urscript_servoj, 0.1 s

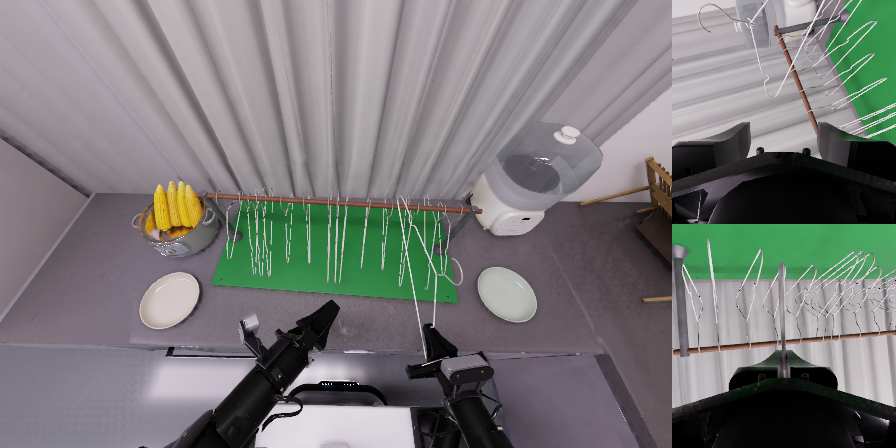R joints 62 42 -55 -54 62 61, 222 -216 303, 93 17 -33, -15 98 9, 2. L joints -65 77 -103 33 53 -106, 232 11 434, 76 -60 -25, -5 33 -94, 60. Camera 150 -9 865, 53 0 -85, 0 -100 0
servoj([1.0734, 0.7246, -0.9680, -0.9489, 1.0817, 1.0635]) # right
rq_move(248) # right
servoj([-1.1340, 1.3416, -1.7958, 0.5694, 0.9185, -1.8523]) # left
rq_move(78) # left

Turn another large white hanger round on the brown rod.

servoj([1.0410, 0.7186, -1.0189, -0.8477, 1.1061, 1.3229]) # right
rq_move(255) # right
servoj([-1.1408, 1.3528, -1.8033, 0.5745, 0.9407, -1.8556]) # left
rq_move(75) # left
